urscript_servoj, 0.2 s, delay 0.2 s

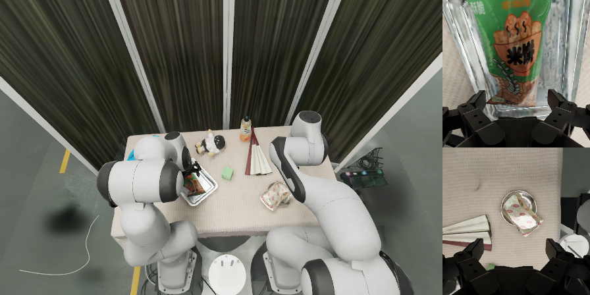R joints 0 -40 0 -153 -1 112 45, 328 -254 303, -2 -2 -100, -100 0 2, 85. L joints 18 3 -22 -153 -14 143 -70, 363 207 71, -20 -15 -97, 57 -82 1, 85. Camera -158 32 1224, 53 1 -85, 1 -100 -1
servoj([-0.0058, -0.6904, -0.0016, -2.6740, -0.0163, 1.9576, 0.7862]) # right
rq_move(0) # right
servoj([0.3152, 0.0450, -0.3757, -2.6689, -0.2432, 2.5002, -1.2297]) # left
rq_move(0) # left

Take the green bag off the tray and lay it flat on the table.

servoj([0.3043, 0.1819, -0.3678, -2.6779, -0.1941, 2.6346, -1.2583]) # left
